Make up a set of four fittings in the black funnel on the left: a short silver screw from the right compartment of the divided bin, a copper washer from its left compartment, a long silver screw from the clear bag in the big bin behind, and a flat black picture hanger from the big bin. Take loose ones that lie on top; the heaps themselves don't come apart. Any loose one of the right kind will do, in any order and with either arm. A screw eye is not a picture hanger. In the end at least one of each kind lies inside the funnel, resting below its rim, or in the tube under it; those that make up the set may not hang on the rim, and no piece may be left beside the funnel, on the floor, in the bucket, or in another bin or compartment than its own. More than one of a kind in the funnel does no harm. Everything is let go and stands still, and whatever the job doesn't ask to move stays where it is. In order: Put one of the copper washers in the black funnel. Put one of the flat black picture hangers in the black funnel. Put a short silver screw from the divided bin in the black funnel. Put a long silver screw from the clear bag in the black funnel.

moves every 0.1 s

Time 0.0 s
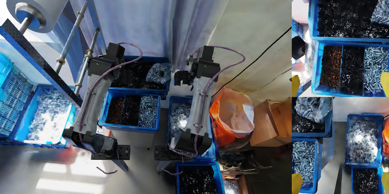C560 R556659361499590544600502498094 L472657363498588548600501502094

L499508500499505501460
L498516501498510501460
L500527504499523502460
L502530508502534502470
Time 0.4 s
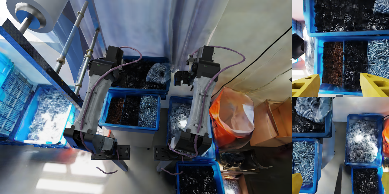C560 R556659361499590544600502498094 L470665362501591542600503492039

L503536512505547503479
L505541515506557504494
L501554516505563506500
L499563515504566507500
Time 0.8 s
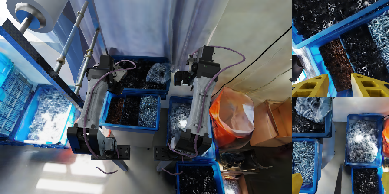C560 R556659361499590544600502498094 L468679363514593535588505453026

L495572514501566507500
L493576513499566507500
L492573511498563505500
L491570509498560504500
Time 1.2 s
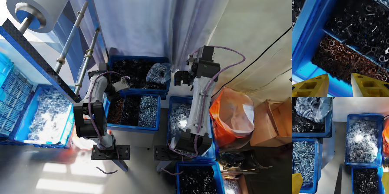C560 R556659361499590544600502498094 L464708365523597511540501409026

L492562508498552502500
L493557506497545501500
L495547504498532501500
L495540503498522501500
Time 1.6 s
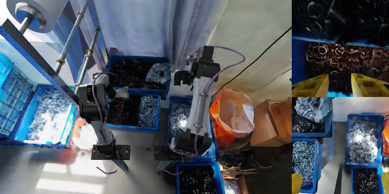C560 R556659361499590544600502498094 L461727366523597496501496400026

L496528500499513500500
L498522495497508499500
L499514493497504499500
L499508493497502499500
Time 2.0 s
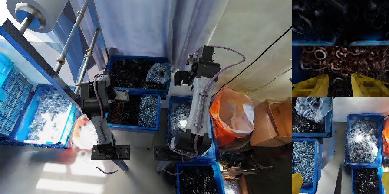C560 R556659361499590544600502498094 L461733367522597495493496400026

L499504493497501499500
L499504493497501499500
L499504492496500499500
L499504492496500499500
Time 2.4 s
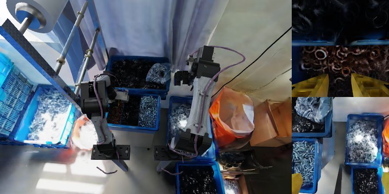C560 R556659361499590544600502498094 L461733367522597495492496400026

L499503492497500499500
L500502493497500500500
L501501494
L501499497
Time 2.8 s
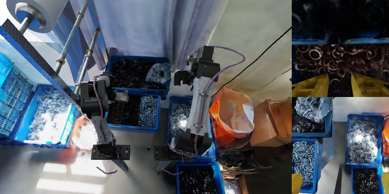C560 R556659361499590544600502498094 L460734366523597493492495400026

L501499498
hold
hold
hold
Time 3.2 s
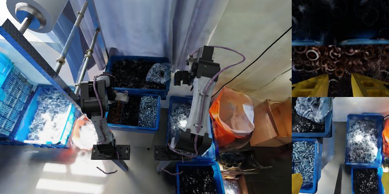C560 R556659361499590544600502498094 L461734365523597492492493401026

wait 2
L499502501
L498504500
L498506500
L498508499
L498509500
L498509501
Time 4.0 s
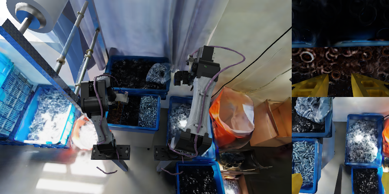C560 R556659361499590544600502498094 L461735364523597490492492401026

L498507503
L498505504
L498503504
L498503503
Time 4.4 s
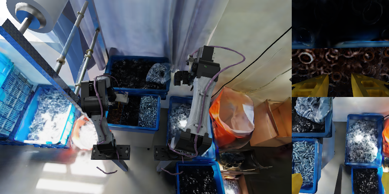C560 R556659361499590544600502498094 L460736364523597490492492401026

L498502503
L498502503
L499502502
L499502501
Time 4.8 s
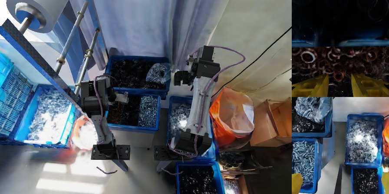C560 R556659361499590544600502498094 L460737365523597492492493401026

hold
hold
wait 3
L500501499
L500502498
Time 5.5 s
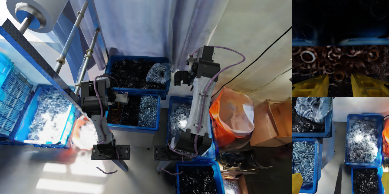C560 R556659361499590544600502498094 L460737365522597492492494400026

L500503499
L500504500
L500503501
L500503501
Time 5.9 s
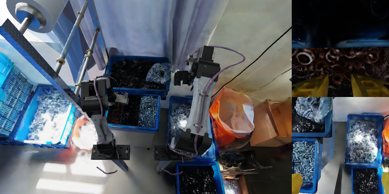C560 R556659361499590544600502498094 L460738365523597492492493401026

L500503500
L500504500
L499504499
L500500500
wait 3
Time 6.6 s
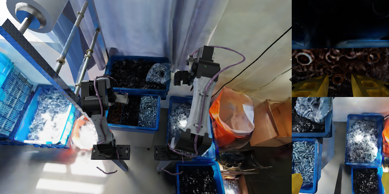C560 R556659361499590544600502498094 L460739365523597492492493401026

L500500500500500500473
L500500500500500500473
L500501500500500500489
L500501497499500500489
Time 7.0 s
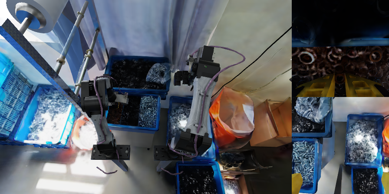C560 R556659361499590544600502498094 L460738365523597493492494400011

L500501498499500500489
L501501498
L500501498
L500501498
L500501498
L501501498
L500501498
L500501498
L500501498
L500493498
L500486498
L498474497499496502490
L496461498500492503490
L488447504506479509490
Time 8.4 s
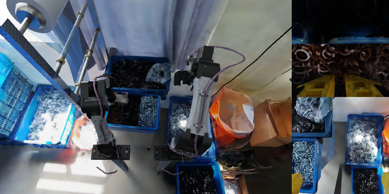C560 R556659361499590544600502498094 L459734364521597492496492400011

L480438511512467514490
L472437514518456518490
L468440515522450520490
L465453514524446521490
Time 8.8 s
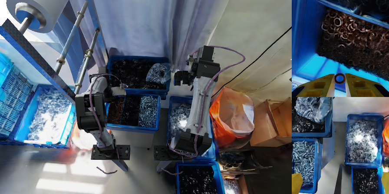C560 R556659361499590544600502498094 L454718367506599511526509404011

L465465514526445521490
L466475515527445521490
L466479516529445521490
L465478516532445522490
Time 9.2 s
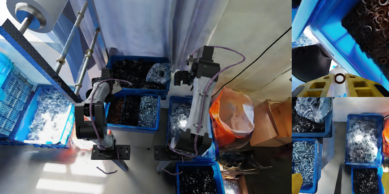C560 R556659361499590544600502498094 L444713368472593524566537434011

L465476515534445523490
L467475519535449522490
L469477523535452521490
L464496528529462517490
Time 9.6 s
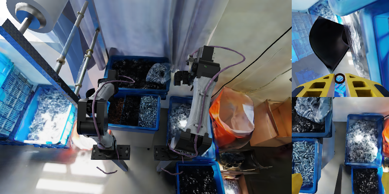C560 R556659361499590544600502498094 L436713370442578523575562477011

L459507534526472514490
L459514534520484509490
L459516530516492506490
L466515523512496505490
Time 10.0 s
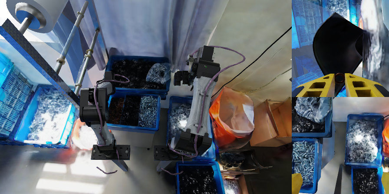C560 R556659361499590544600502498094 L424722375433572519573569496011

L472513519508498504490
L480509515506499503490
L484509508503499502490
L492502508504500502490
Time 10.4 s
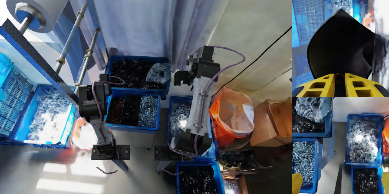C560 R556659361499590544600502498094 L417728376431571518571570498011

L497497509505500502490
L499495509505500501490
L499495509505500501490
L499495509505500501490
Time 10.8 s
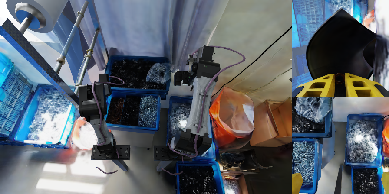C560 R556659361499590544600502498094 L417728376431570519571570498011

L499495509505500501490
L499495507504500501490
L500496506503500501490
L500497504
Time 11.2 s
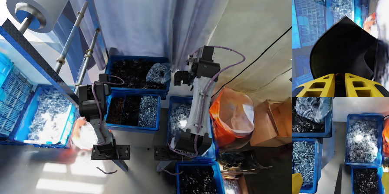C560 R556659361499590544600502498094 L417727378431569521571571500011

L500498503
L500498502
L500498501
hold
hold
hold
L499498500
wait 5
L499499500500500500514
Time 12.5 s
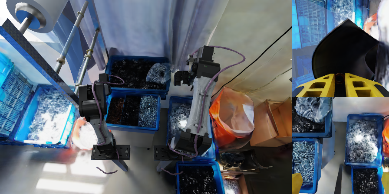C560 R556659361499590544600502498094 L417727378431569521571571500012

L500499500500500500509
L500500500500500500507
hold
hold
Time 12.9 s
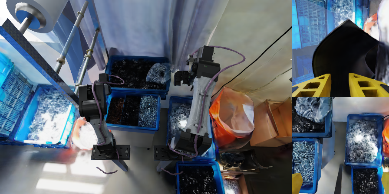C560 R556659361499590544600502498094 L417727378431569521571571500020

hold
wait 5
L505494498
L510489497
L518480489499498499500
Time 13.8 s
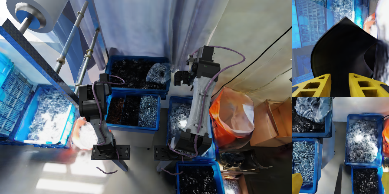C560 R556659361499590544600502498094 L418727378431569520571571499020

L524471483499497499500
L533462473499492498500
L538459465499487496500
L548466473502474490512
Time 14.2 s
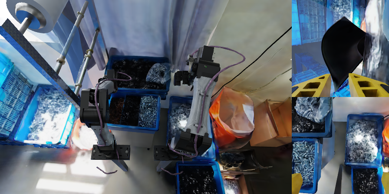C560 R556659361499590544600502498094 L428717375431570520572570503020

L554474482505461484512
L557489498508451478507
L559506502507445474500
L558515502506443471494
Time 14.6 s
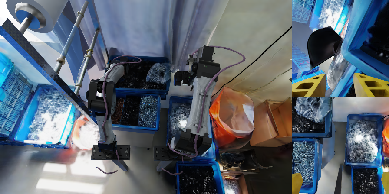C560 R556659361499590544600502498094 L448708385443582508575548545031

L560515505506443470494
L561512509507444470500
L564512515508445469500
L563521518507448469500
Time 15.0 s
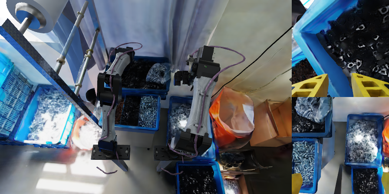C560 R556659361499590544600502498094 L464710397469595501552516584026

L561529520507451470500
L553536517505458473500
L548539517504464476500
L538538512503473481500
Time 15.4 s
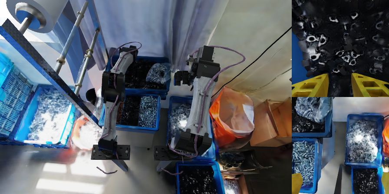C560 R556659361499590544600502498094 L478718405491600503517498599026

L530537507501481486500
L520534497497489491500
L513531491495494494500
L509524489494497496500
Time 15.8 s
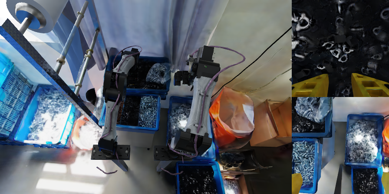C560 R556659361499590544600502498094 L483725407498600506505494600026

L506518489494498497500
L506513490494499497500
L505513489494500498500
L505513489494500498500
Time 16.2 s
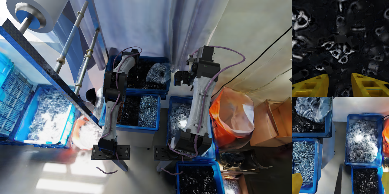C560 R556659361499590544600502498094 L483726407499600506503494600026

L505513489494500498500
L504512489494500498500
L502508491495500499500
L501503494497500499500
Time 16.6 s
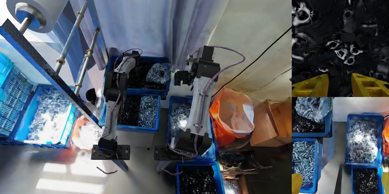C560 R556659361499590544600502498094 L484729405501600502503498600026

L500500496
L499499497
L499499497
L499498498
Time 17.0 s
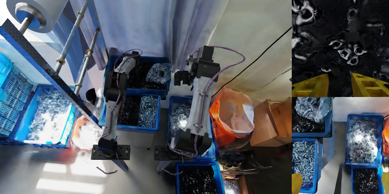C560 R556659361499590544600502498094 L484729404501600501503499600026

L499498499
L499497501
L499497501
L499497501
L499497501
L500497501
L500497502
L500497501
L499497501
L500497501
L500497501
L500497501
L502499501
L504502500
L505504499
L507505499
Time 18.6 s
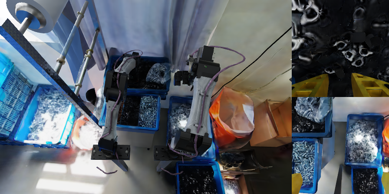C560 R556659361499590544600502498094 L485731403501600499504501600026

L507505501
L505504504
L503503504
L502502504
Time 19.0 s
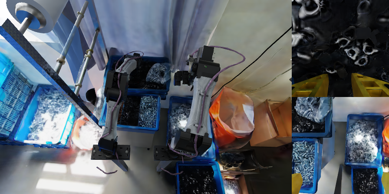C560 R556659361499590544600502498094 L486732403501600499504501600026

L501501504
L501501504
L502500504
L502500504
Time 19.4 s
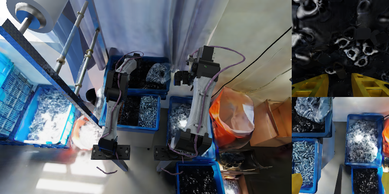C560 R556659361499590544600502498094 L486732403501600500504500600026

L501500503
L501500502
hold
hold
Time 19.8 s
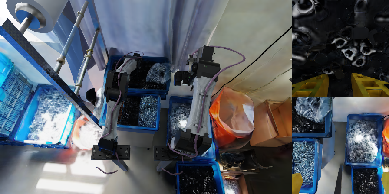C560 R556659361499590544600502498094 L486732403501600501503499600026

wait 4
L499500500
L499502500
L499503500
L499503501
L499503501
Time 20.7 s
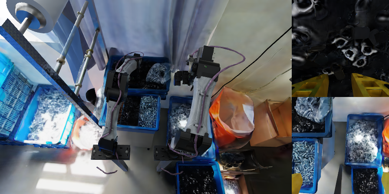C560 R556659361499590544600502498094 L486733403501600501503499600026

L499504501
L499505500
L499506500
L499506500
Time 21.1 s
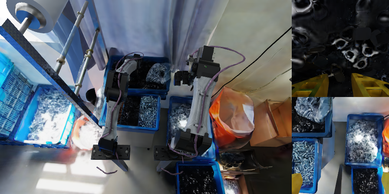C560 R556659361499590544600502498094 L486734403501600501503499600026

L499506499499501501500
L499506499
L498507498
L498509497498501501500
L498511496497501501500
L500500500500500500500
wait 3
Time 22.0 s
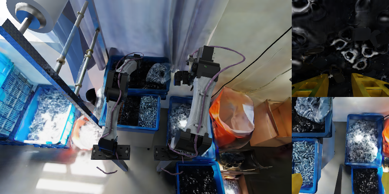C560 R556659361499590544600502498094 L486734403501600501503499600026

L500501500500500500473
L500501500500500500473
L499501500500500500488
L499501501500500501490
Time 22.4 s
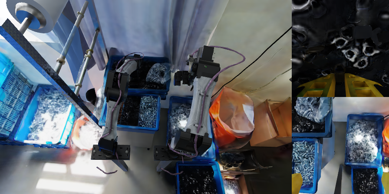C560 R556659361499590544600502498094 L487734403502600501504499600011

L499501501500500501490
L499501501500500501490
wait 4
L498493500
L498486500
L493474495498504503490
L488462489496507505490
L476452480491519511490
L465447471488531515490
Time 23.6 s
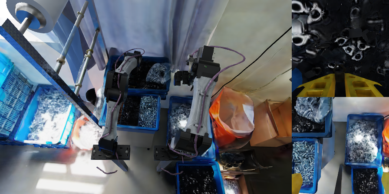C560 R556659361499590544600502498094 L484725402494600499512502599011

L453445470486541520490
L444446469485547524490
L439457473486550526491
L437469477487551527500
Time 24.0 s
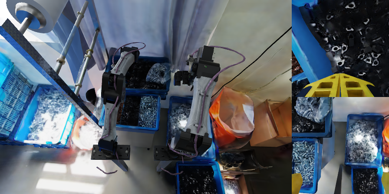C560 R556659361499590544600502498094 L470711396471596497549518585000

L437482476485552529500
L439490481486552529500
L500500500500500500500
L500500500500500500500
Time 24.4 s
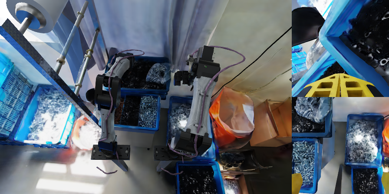C560 R556659361499590544600502498094 L457707389453588501568536564000

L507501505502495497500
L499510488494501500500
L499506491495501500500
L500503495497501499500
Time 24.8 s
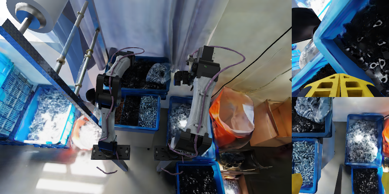C560 R556659361499590544600502498094 L458708390453588500566535566000

L500503495497501499500
L502504497496506498523
L504504499495511497523
L509504506494523495516
L513504514494532492500
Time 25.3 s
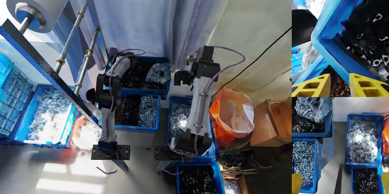C560 R556659361499590544600502498094 L458710389454589500574538556021

L520503520493545489500
L525502525493554487500
L528502525492560485500
L530503525491564484500
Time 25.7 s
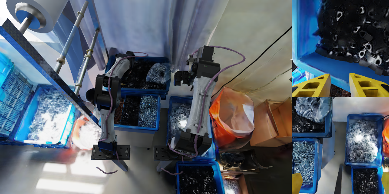C560 R556659361499590544600502498094 L463712393465593509594534511021

L531503524491565483500
L530504522491566483500
L528504523492565483500
L528505526492564482500
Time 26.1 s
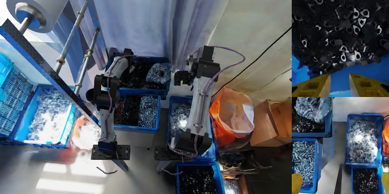C560 R556659361499590544600502498094 L470712398485598513586519452021

L528516527492562483500
L527529522490560484500
L524536515489554486500
L521535513491548486500
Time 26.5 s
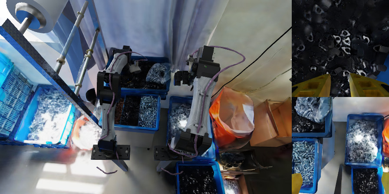C560 R556659361499590544600502498094 L475719405501600507550505413021

L518534513494537488500
L514533512496529489500
L510530508496518491500
L507526505497510492500
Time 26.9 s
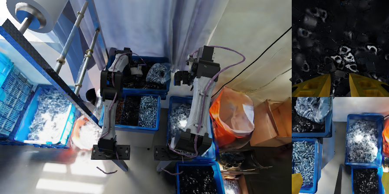C560 R556659361499590544600502498094 L477728408507600501526499403021

L506517503498505493500
L506510503499503493500
L507508503499502493500
L507508503499501493500
